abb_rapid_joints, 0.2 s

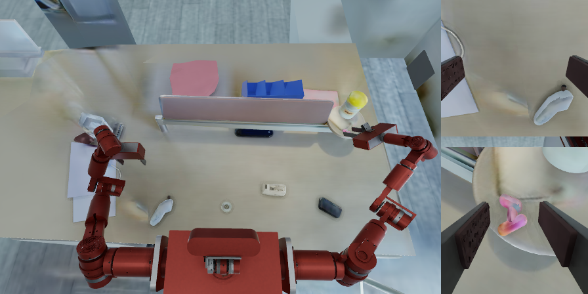R joints 159 -43 -90 -46 54 99 -53, 570 -597 177, 55 32 -77, 49 -87 -1, 44. L joints -139 -72 115 -113 -55 142 -53, 399 407 184, 2 -1 -100, 0 -100 1, 94. Camera 16 3 1213, 41 1 -91, 2 -100 -1
T_ROB_R: MoveAbsJ [158.7,-42.9,-89.7,-46.0,53.8,99.4,-53.0], vmax, fine, tool0;
T_ROB_R: g_MoveTo 43.7;
T_ROB_L: MoveAbsJ [-139.4,-72.0,114.6,-112.9,-55.4,141.7,-53.0], vmax, fine, tool0;
T_ROB_L: g_MoveTo 93.9;

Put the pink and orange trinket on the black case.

T_ROB_R: MoveAbsJ [157.8,-43.8,-89.9,-45.0,53.7,97.5,-53.6], vmax, fine, tool0;
T_ROB_R: g_MoveTo 41.8;
